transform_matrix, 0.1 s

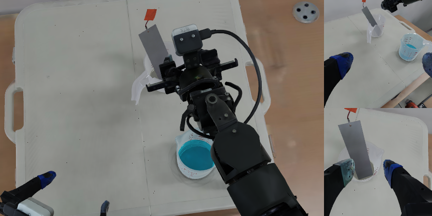R 461 -74 157, 82 11 -57, 17 -98 6, 37. L 210 124 225, 78 -56 -28, -57 -82 6, 93. Camera 58 12 913, 37 -4 -93, -12 -99 0
right matrix: 0.554 0.168 0.815 0.461 0.142 -0.984 0.107 -0.074 0.820 0.056 -0.569 0.157; gripper: 0.037
left matrix: 0.259 -0.572 0.778 0.210 -0.113 -0.818 -0.564 0.124 0.959 0.058 -0.276 0.225; gripper: 0.093

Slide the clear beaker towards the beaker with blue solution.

right matrix: 0.599 0.040 0.800 0.465 0.013 -0.999 0.040 -0.085 0.801 -0.014 -0.599 0.139; gripper: 0.036
